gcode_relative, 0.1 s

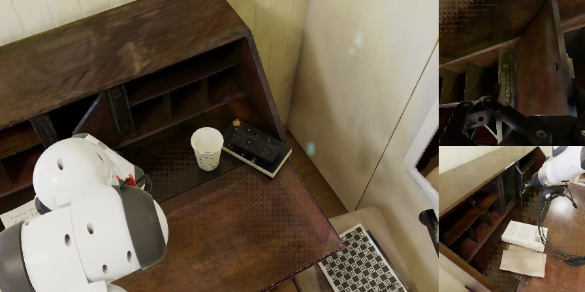R 644 -98 129, 70 -38 -60, 48 88 1, 84. Camera -135 -68 1198, 50 -25 -83, -44 -90 0

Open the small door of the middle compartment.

G91 G1 X-6.2 Y-5.8 Z-0.3 A0.0 B0.0 C-1.3 S83.6
